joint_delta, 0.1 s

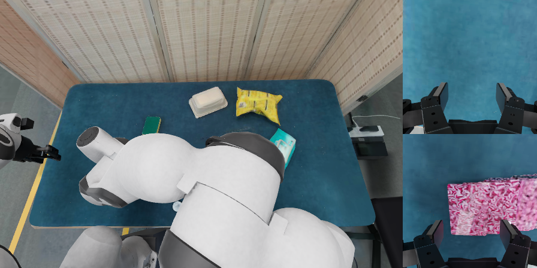R joints 47 31 11 -113 0 131 0, 284 236 60, -20 -11 -97, 21 -98 7, 63. L joints 66 -13 -29 -146 -9 134 -7, 346 512 208, -1 0 -100, 10 -100 0, 54. Camera 139 -45 864, 38 1 -93, -5 -100 -3

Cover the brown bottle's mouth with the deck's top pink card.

R507514498493494524507501
